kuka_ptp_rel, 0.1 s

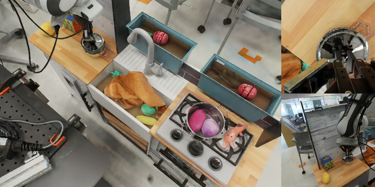R joints 19 55 -7 -95 8 151 51, 643 146 78, 1 0 -100, 68 73 1, 17. Camera 323 -401 766, 34 29 -90, 65 -76 0

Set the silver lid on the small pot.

PTP_REL {A1 -0.12, A2 0.39, A3 0.07, A4 0.27, A5 0.03, A6 0.08, A7 -0.16}
GRIP(0.3)
